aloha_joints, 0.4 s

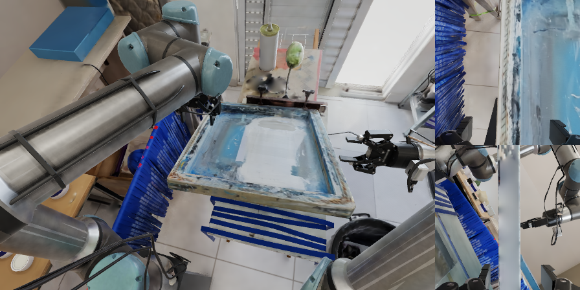R joints 54 -54 101 -44 -40 -65, 477 -206 144, -7 100 3, 46 0 89, 62. L joints 70 -88 103 -93 -93 156, 454 238 214, -21 2 -98, 6 -100 -3, 88. Camera 75 0 752, 48 24 -84, 25 -96 -13
[1.214, -1.532, 1.791, -1.627, -1.624, 2.728, 1.00, 0.951, -0.951, 1.758, -0.762, -0.691, -1.129, 0.70]

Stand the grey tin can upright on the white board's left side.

[1.245, -1.351, 1.654, -1.890, -1.680, 2.845, 1.00, 0.951, -0.951, 1.758, -0.762, -0.691, -1.129, 0.70]
